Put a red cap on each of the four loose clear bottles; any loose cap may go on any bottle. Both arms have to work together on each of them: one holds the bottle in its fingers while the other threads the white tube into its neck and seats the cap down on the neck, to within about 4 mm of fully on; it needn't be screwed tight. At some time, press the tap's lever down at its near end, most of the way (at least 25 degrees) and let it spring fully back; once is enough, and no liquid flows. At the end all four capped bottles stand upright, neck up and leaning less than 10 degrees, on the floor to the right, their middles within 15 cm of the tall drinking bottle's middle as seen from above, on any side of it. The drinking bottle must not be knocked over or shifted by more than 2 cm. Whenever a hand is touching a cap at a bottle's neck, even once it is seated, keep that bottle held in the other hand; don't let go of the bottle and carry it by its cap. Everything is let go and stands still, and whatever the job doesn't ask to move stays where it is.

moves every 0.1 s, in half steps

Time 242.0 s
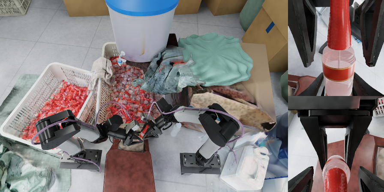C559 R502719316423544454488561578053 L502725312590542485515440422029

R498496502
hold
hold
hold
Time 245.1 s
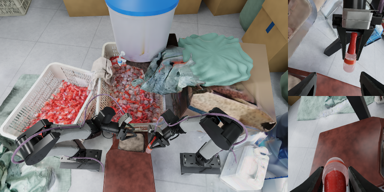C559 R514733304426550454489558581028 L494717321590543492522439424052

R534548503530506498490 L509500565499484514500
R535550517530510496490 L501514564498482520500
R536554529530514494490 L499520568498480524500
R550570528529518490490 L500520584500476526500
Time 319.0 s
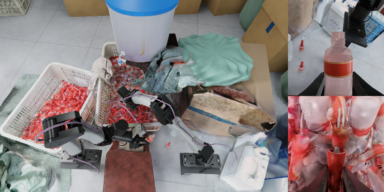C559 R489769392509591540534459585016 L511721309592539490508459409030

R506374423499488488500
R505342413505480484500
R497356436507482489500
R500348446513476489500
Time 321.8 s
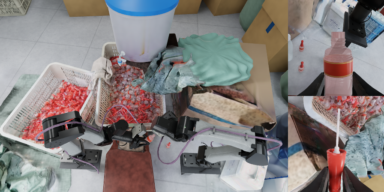C559 R536692334499567574429447547016 L511721309592539490508459409030

R512488453518472499500
R509490461520474502500
R509498455520472502500
R508490469515480507500
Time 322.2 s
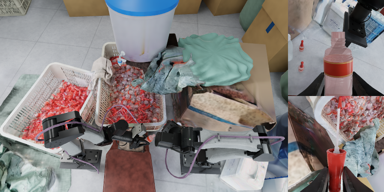C559 R536695327490563577420449532016 L511721309592539490508459409030

R501488484513490509500
R497492488509496511500
R495496486509496511500
R493498487507496512500
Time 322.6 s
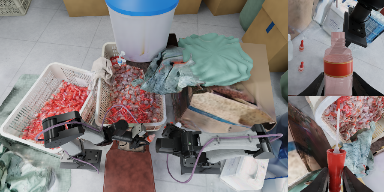C559 R536696325488561579418450527016 L511721309592539490508459409030

R491496489505498514500
R491494489505498514500
R489494489505498514500
R491496489505496514500
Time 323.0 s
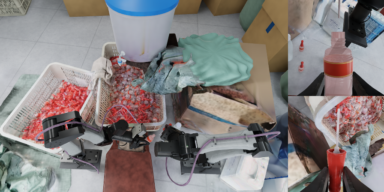C559 R534698323487560579417450525016 L511721309592539490508459409030

R495492492505498514500
R498486496503498514500
R498482498503500514500
R498482498503500514500
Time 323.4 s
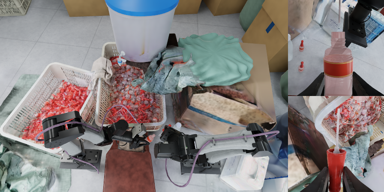C559 R534699322487560579417449524016 L511721309592539490508459409030

R500482498503500514500
R500482498503500512500
R500484498503498512500
R500488500503500508500
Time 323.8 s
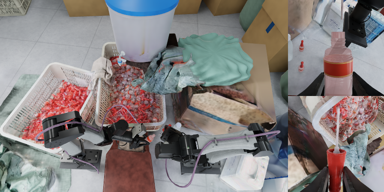C559 R534697322484558580420445524016 L511721309592539490508459409030

R500494500
hold
hold
hold
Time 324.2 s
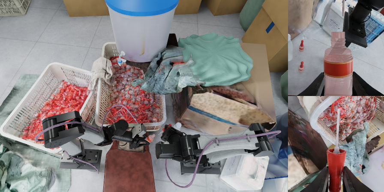C559 R534697322483557580421444524016 L511721309592539490508459409030

hold
R494502502498498496500
R487500507498496494500
R487500507498496496500
R482498505496494496500
R480498506496494496500
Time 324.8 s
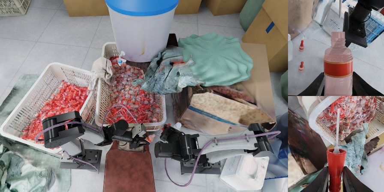C559 R532697323484557581419446522016 L511721309592539490508459409030

R478498504494494494500
R476502502494494496500
R474502498494494498500
R474502498494496500500
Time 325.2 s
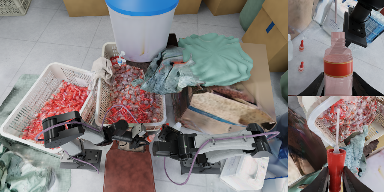C559 R531698324484558580417448521016 L511721309592539490508459409030

R480500498494496500500
R484496497494496502500
R486492499494498504500
R488492499494498504500
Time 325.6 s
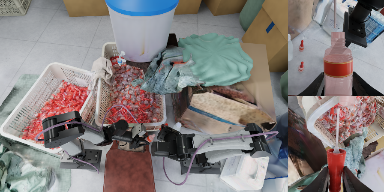C559 R530699324484558580416449520016 L511721309592539490508459409030

R490492499494498504500
R490492499494498502500
R492494499
R494496498
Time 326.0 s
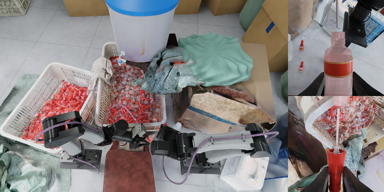C559 R528698324483559579417448521016 L511721309592539490508459409030

hold
hold
hold
hold
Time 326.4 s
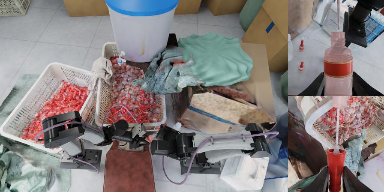C559 R528698323483560578417449521016 L511721309592539490508459409030

hold
R502500500498502504500
R502502498497502508500
R502502498497502508500
R502504498497500508500
R502508498
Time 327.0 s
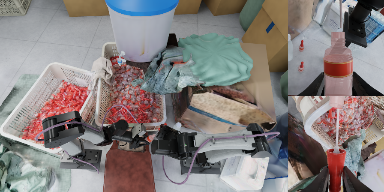C559 R528697323481560577418447522016 L511721309592539490508459409030

R500512498
R500516496
R500520494
R495526492
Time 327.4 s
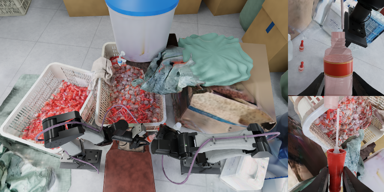C559 R527697323480560577419445522016 L511721309592539490508459409030

R491534489
R489538487
R487540485
R489538485
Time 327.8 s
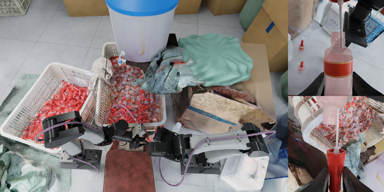C559 R524701322480561577419446522016 L511722309592539490508459409030

R489538487
R489538485 L500494500
R487538483 L502490502
R487536481 L504486502504500494490
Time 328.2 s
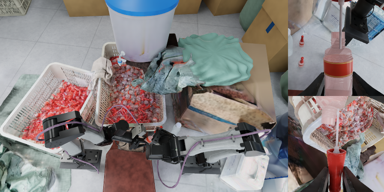C559 R523703322483559579418447521016 L510724308590542490509458410030

R485538481 L506482504503500492490
R482538479494498502500 L508480503505500492490
R490542481494498496500 L506482504504500494490
R501540484495498492500 L502492502
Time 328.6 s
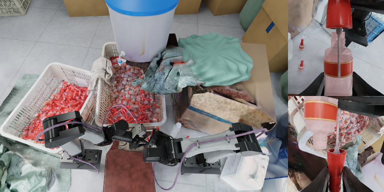C559 R519704320480557579421442522016 L511722309591540490508459409030

R507534487495498492500 L500496500
R509530485493498492500 L502494500
R509530485493498492500 L502492502
R509530485493498492500 L502492502
